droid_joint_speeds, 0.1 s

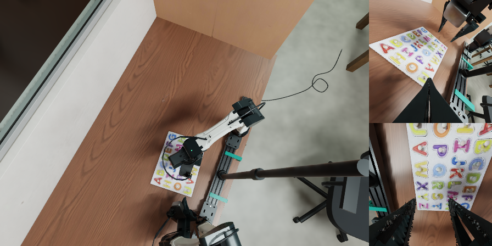R joints 53 98 69 -59 -4 -44, 181 0 110, -2 10 -100, 99 13 0, 59. L joints 41 76 23 -71 54 100, 131 188 101, 29 -82 -49, -73 -52 44, 0. Camera 166 119 1115, 11 -27 -96, -92 -39 0

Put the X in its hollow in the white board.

[-0.02, 0.02, 0.13, -0.13, -0.01, -0.02, 0.35, 0.08, -0.01, 0.05, -0.17, -0.04, 0.01, 1.00]
